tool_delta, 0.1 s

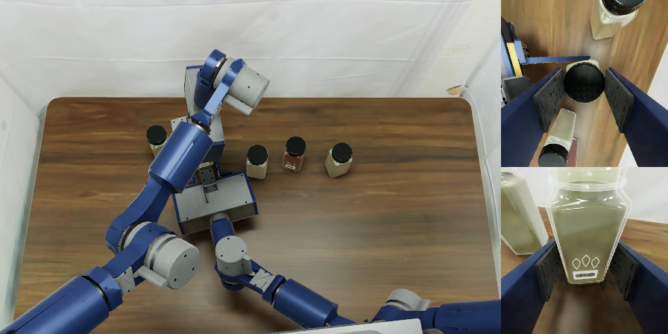R -103 1170 415, -25 40 88, 96 -1 27, 42. L -105 1095 420, -16 99 -3, -18 0 98, 40. Camera 1205, 0 95 32, 100 0 0

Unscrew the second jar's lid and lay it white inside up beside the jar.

R500500500500500500458 L502500489502500490460
